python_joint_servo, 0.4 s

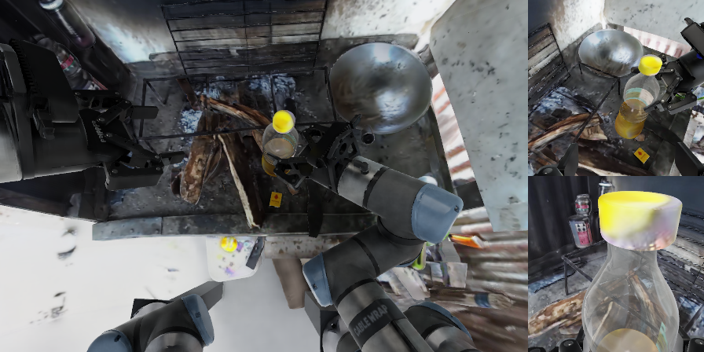R joints -60 -79 -136 7 110 -13, 463 -64 330, 54 71 -45, 80 -59 4, 69. L joints -65 -59 -104 -96 44 74, 401 108 485, 42 -60 -68, -81 -58 2, 88. Camera 239 -52 813, 29 4 -95, 5 -100 -3
right.servo_j([-1.052, -1.381, -2.375, 0.118, 1.928, -0.233])
right.gripper.move(0.069)
left.servo_j([-1.130, -1.037, -1.818, -1.682, 0.763, 1.298])
left.gripper.move(0.088)

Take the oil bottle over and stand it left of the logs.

right.servo_j([-0.923, -1.446, -2.328, 0.142, 1.940, -0.242])
right.gripper.move(0.029)
left.servo_j([-1.222, -1.102, -1.783, -1.685, 0.706, 1.379])
